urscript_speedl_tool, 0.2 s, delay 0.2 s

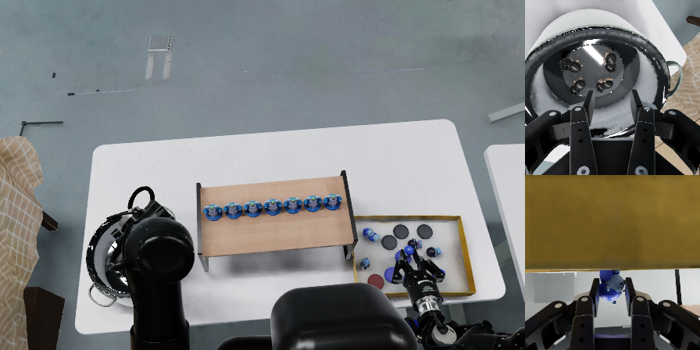R 372 1213 346, -5 43 90, -100 -4 -4, 31. L -337 1100 298, -29 96 -1, -63 -19 -75, 44. Camera 1278, -2 90 44, 100 2 0

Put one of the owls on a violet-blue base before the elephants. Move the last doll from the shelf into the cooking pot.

speedl(in_tool([-0.001, 0.000, 0.001, 0.00, -0.01, 0.01]), a=5) # right
rq_move(220) # right
speedl(in_tool([-0.003, 0.005, -0.028, 0.00, 0.00, 0.00]), a=5) # left
rq_move(124) # left
